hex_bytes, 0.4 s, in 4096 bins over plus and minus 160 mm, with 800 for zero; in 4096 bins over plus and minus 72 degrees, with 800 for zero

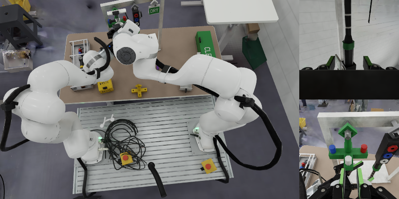R -160 705 651, -21 50 84, 97 0 24, 25. L -123 830 728, 74 -20 64, -65 0 76, 60. Camera 1127, -1 94 34, 100 1 0

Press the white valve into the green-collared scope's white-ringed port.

7FD801804800800800B767ED7F48028017FD7FC516
